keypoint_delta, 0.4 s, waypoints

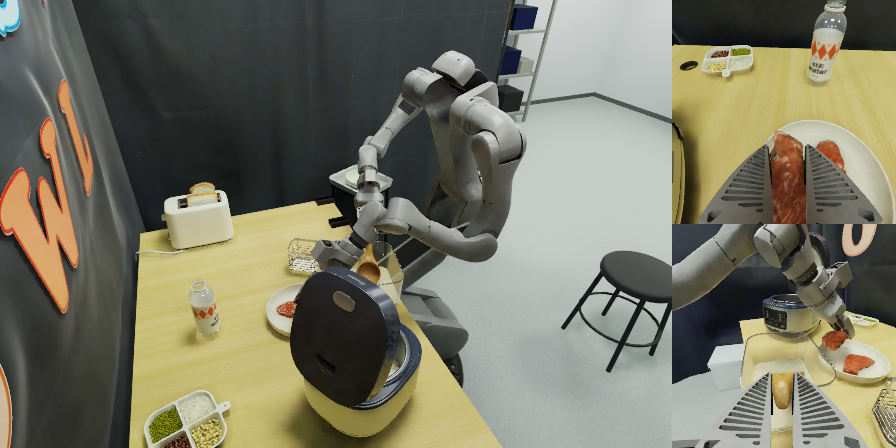R 115 804 1123, -1 38 -92, -100 0 1, 26. L -96 863 847, -63 73 -28, -41 -1 91, 46. Camera 953, 0 56 83, 100 0 0

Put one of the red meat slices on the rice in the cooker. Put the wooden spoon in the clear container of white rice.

R500500500473500500526500500 L524463466494481523441481600
